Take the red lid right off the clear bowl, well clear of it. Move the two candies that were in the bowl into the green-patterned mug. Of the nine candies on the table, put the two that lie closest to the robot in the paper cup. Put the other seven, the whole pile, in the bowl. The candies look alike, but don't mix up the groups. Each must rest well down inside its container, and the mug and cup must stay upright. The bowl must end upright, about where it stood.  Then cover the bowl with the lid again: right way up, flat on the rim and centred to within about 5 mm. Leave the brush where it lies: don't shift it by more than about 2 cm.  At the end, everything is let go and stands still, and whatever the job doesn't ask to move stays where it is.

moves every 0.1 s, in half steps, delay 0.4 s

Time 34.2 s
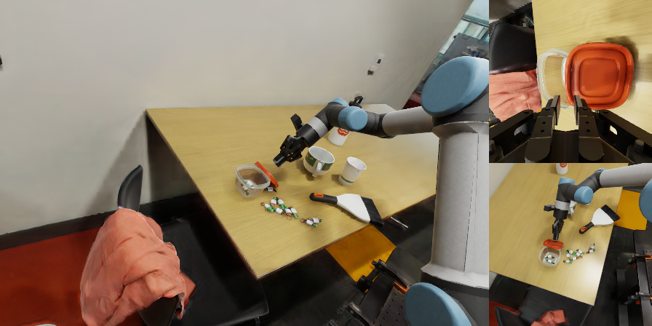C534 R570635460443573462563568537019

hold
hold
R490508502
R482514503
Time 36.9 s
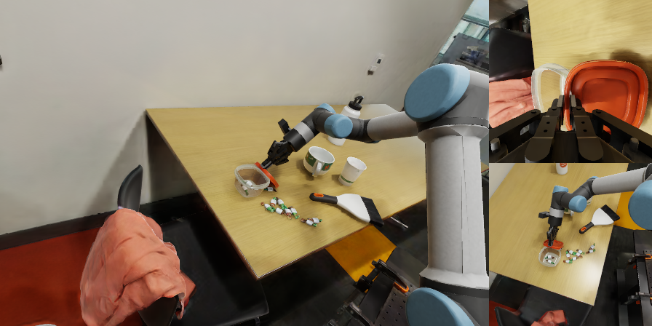C534 R561643461443573462562569537007

R503458503519500473493
R507448508529500459493
R511442511537500451493
R517442517539500446493
R526444522542500443493
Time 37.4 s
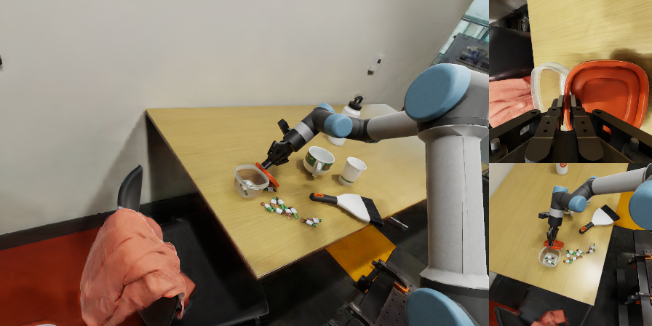C534 R561643460444574462564567537007

R533448528542500443493
R538452532544500442493
R530460527534500456493
R521468522525500471493
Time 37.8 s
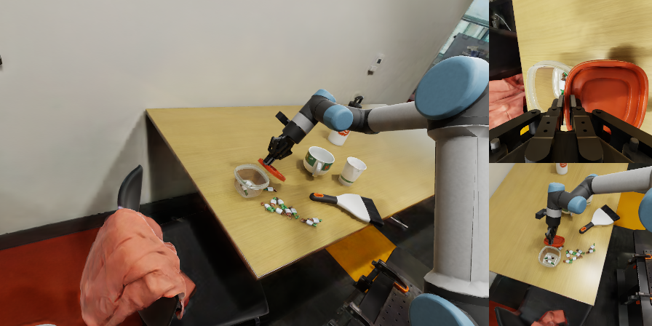C534 R562638461460587471575549545007

R512476515515500483493
R506482510508500493493
R505486507
R502488506
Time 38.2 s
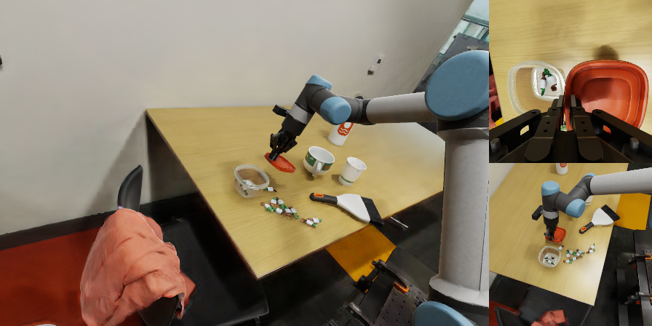C534 R566633464482597486583523551007

R500488504
R500490504
R499494503
R499496503
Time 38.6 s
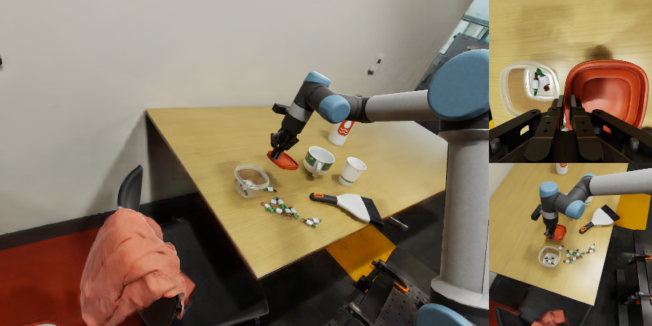C534 R567632465487599490584517552007

hold
hold
hold
hold
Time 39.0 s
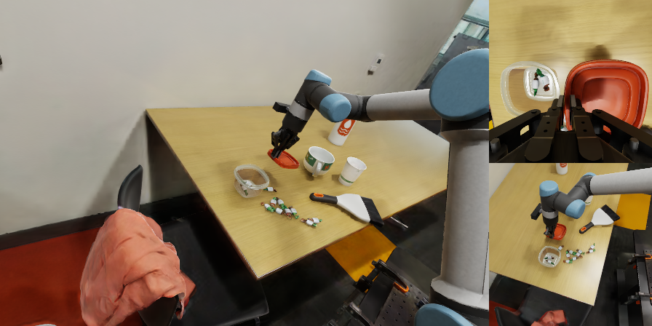C534 R567631465487599490584516552007

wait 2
R514536518505500496493
R544606558516500487493
R575674593525498477493
R585692596526498475493
R570658574522500479493
R550610545514500486493
R530566521507500491493
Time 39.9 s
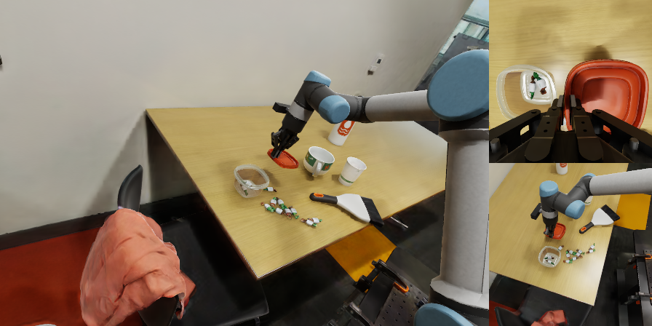C534 R568634468488599493584514552007

R517538506
R510522498
R507516495
R504512494
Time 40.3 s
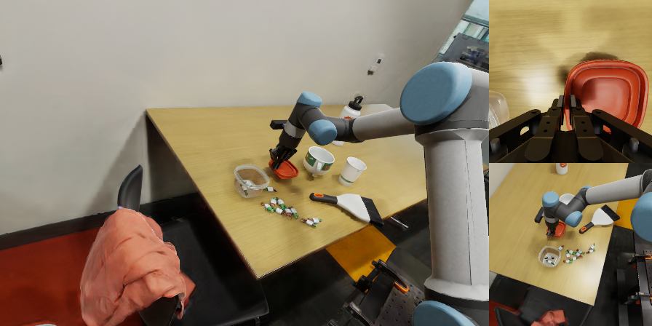C534 R577652478496600503584501554007

R502508495
R500502496
R499500498
hold
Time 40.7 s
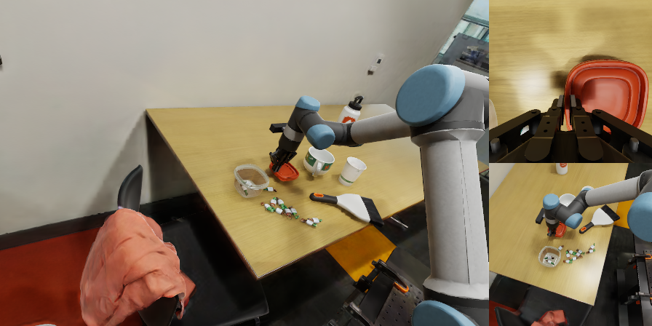C534 R578655479498600505584499554007

R498496501
R498496501
R498496501
R498496501
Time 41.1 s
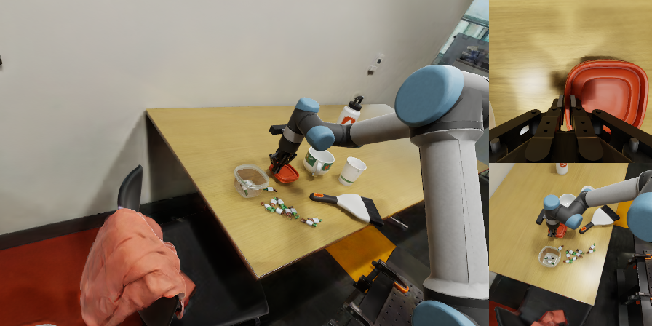C534 R578656479499600504584499554007

R499496503
R499496503
R499496503
R499496503
R499496503
R499496503
R499496503
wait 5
R500510500
R500518500
R500524500
R499530498
R501530497
R501530497
R500526496
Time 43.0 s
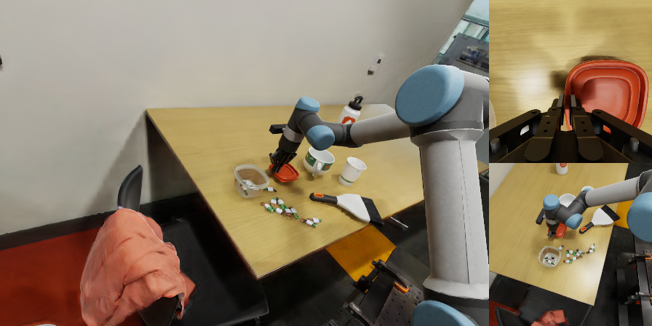C534 R578656479498600504584499554007

R500520496
R502518495498500501514
R502514495498500501512
R502514495498500501512
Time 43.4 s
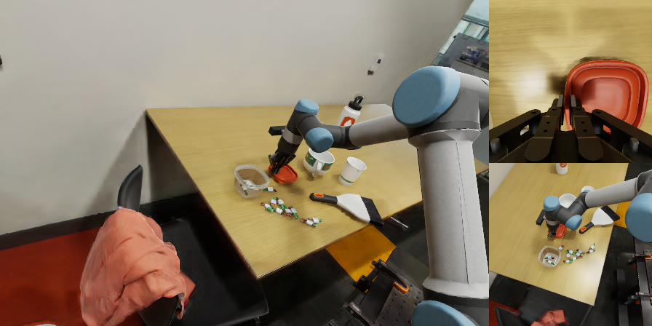C534 R578658479498600505584499554007

R502514495498500501512
R502512495
R502510495
R503506497
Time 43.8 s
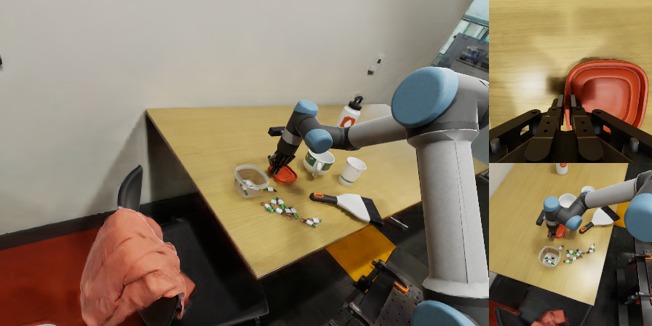C534 R578659479498600505584499554011

R501504497
hold
hold
hold
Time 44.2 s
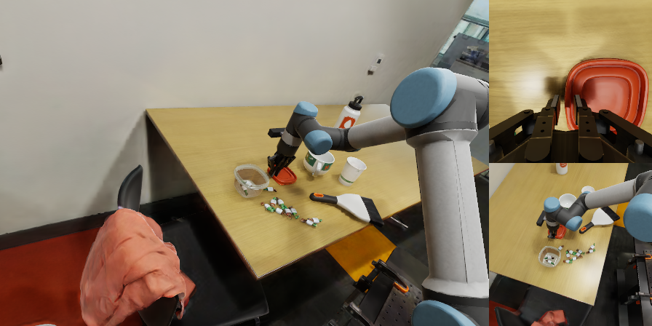C534 R578660479498600504584500554019

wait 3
R501486497
R501472497
R488444470485508495500
R477416442472518489500
R462398414460526486511
R451386392451530485511
R444382380448534482511
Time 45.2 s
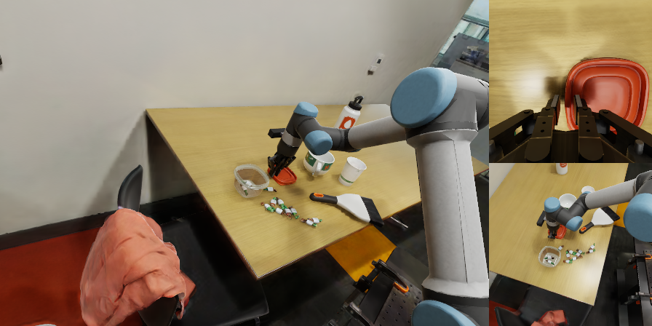C534 R578660478498600504584500554019

R441382373446534483511
R453404402458526486500
R465428434473518491500
R479452463485510495500
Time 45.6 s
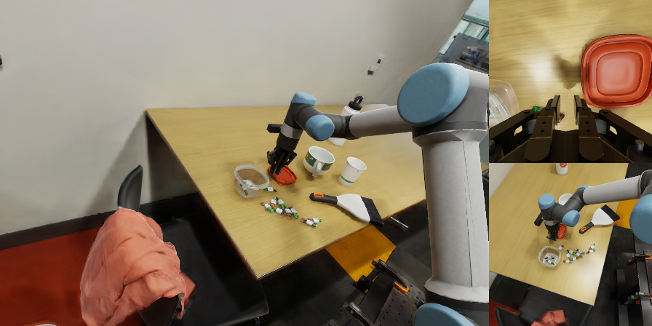C534 R575651469502599488589503546023

R487468484495506498500
R491476495
R494480500
R495484504
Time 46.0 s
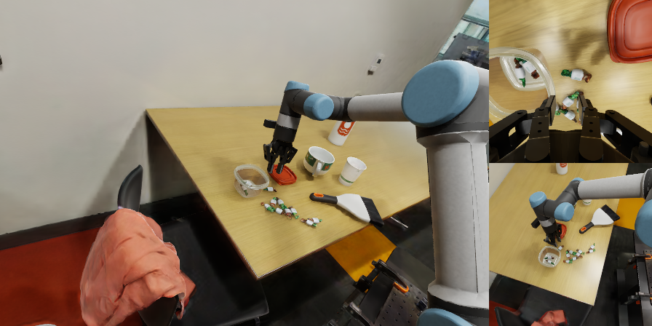C534 R570642456506595469594506534030

R495488504
R498494505
hold
hold
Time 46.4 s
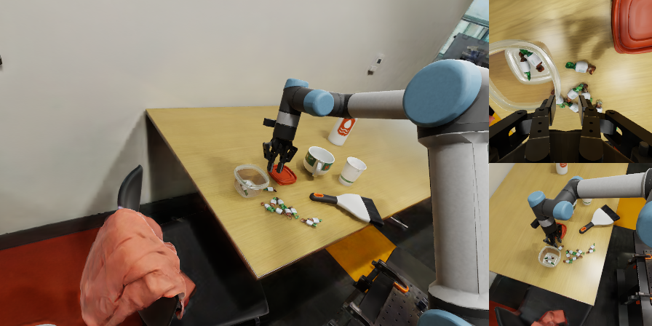C534 R569639454506594466595506532030

hold
R502504499
R502504499
R502504499
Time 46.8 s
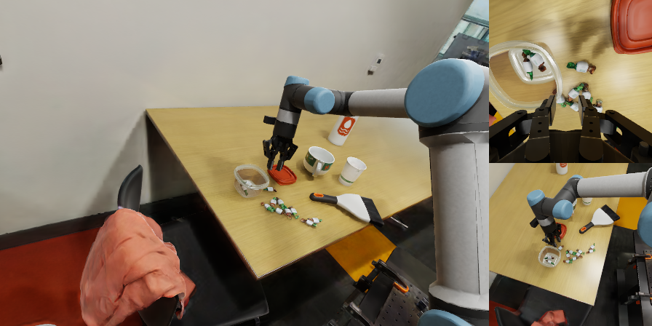C534 R568638455506594467595505532030

R502504499
R501504497
R501504497
R501504497
R501504497
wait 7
R500500500496502500500
R498504494488506496500
R494510490474514495500
R491512482460524490500
R487510477447532486500
R486506471438538484500
R485498467434540481500
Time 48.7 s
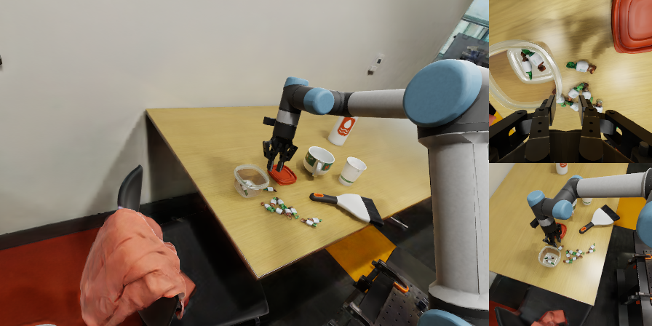C534 R569639454506594465595506531030

R485492467435540478500
R486486471443536480500
R489486478455528483500
R491488488470518488500
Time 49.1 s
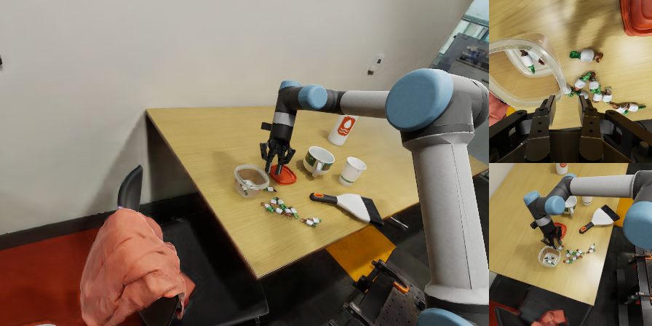C534 R568640452506586450598506521030

R493492494483512494500
R496494500492506497500
R498496501
R499496503
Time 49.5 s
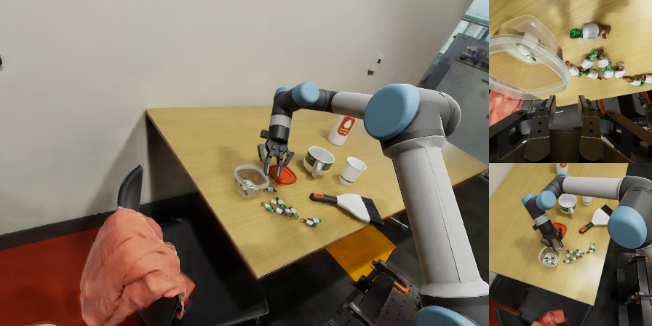C534 R566640447502568427600500503030

hold
hold
hold
hold
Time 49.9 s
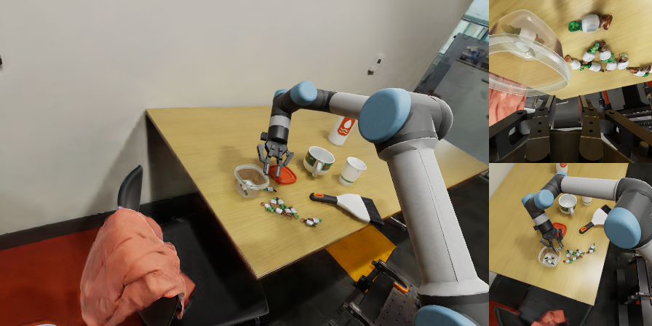C534 R566639446501564423600498499030

hold
R500512500
R500524500
R499536498
R501542497
R500542496
R500542496
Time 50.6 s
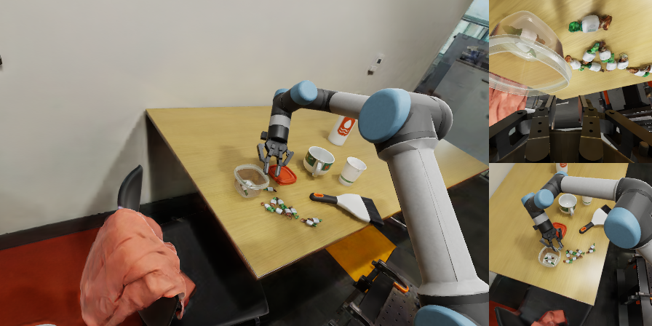C534 R566639447501564423600498499030

R500536496
R500532496
R500528496
R502524495
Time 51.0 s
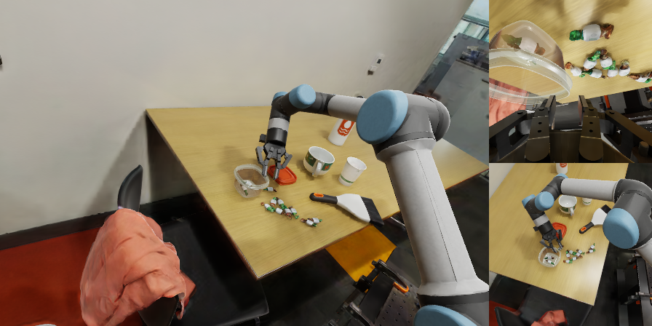C534 R565643447500565424600498499030

R502518495
R502514495
R502510495
R502508495
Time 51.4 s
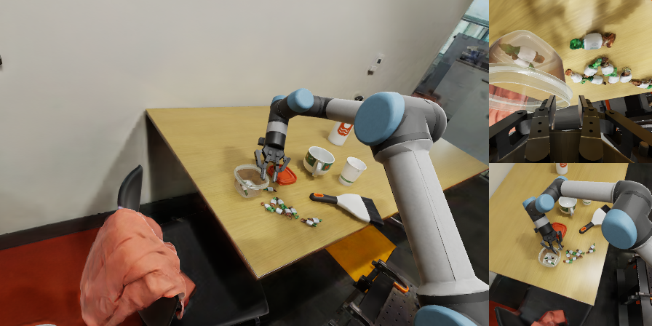C534 R565646447500565424600498499030

R500506496497500499470
R500504496497500499470
R501502497500500500470
hold
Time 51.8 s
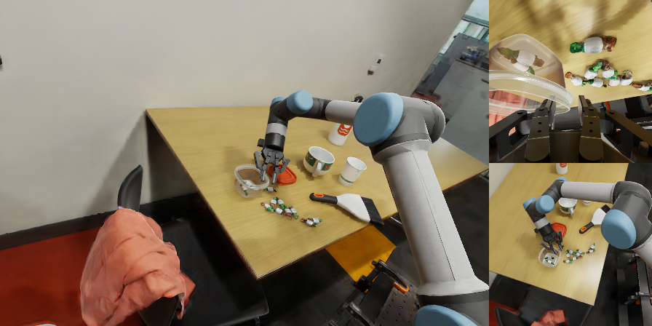C534 R565648447500565424600498499030

R500498500500500500484
R498496501500500500486
R498496501500500500487
R499496503500500500487
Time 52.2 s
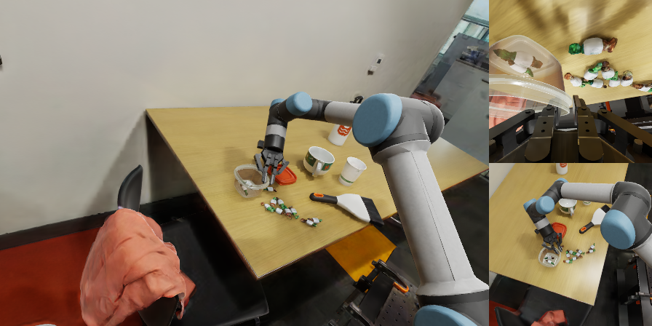C534 R566649447501564423600498499015

R499486503
R499476503
R499458503
R499438503
R498444505
R498454505
R498466505
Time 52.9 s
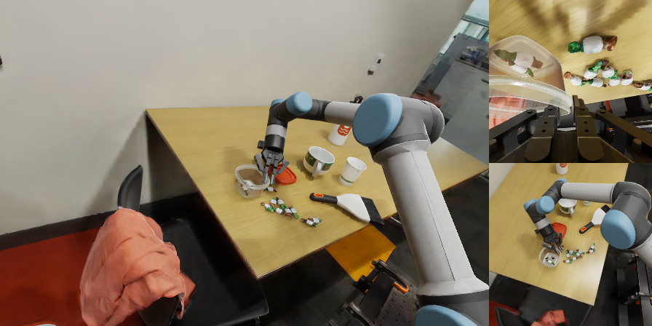C534 R566648446501563423600498499014

R498476505
R498482505
R498484505
R498488505
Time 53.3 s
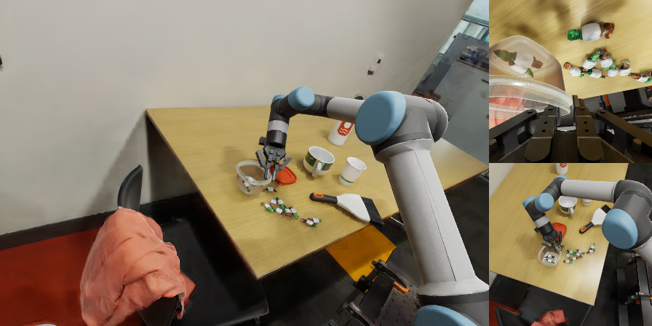C534 R566644446501563422600497499014

R498490505
R499496503
hold
hold
